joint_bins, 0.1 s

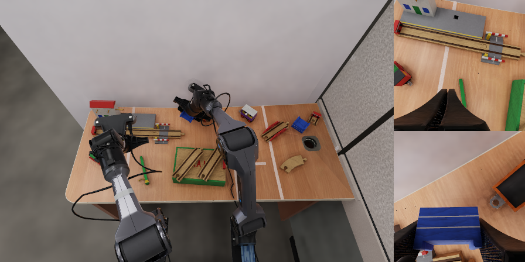R joints 19 119 -89 12 41 38, 458 37 66, 33 26 -91, -37 -85 -38, 56. L joints 28 63 -53 -8 59 19, 243 245 201, 45 8 -89, 17 -98 0, 1. Camera -130 13 921, 50 -1 -86, -2 -100 0

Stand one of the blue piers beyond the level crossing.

119 127 131 140 138 133 108 128 128 128 128 128 128 3
